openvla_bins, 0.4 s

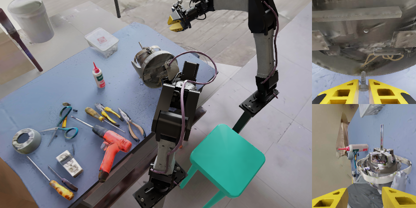R 73 -382 1026, -89 44 14, 30 32 90, 35. L 45 -107 954, -43 -28 86, 87 -37 31, 10. Camera 840, 1 -54 -84

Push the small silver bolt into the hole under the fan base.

128 128 128 128 128 128 93 128 127 128 128 128 128 0
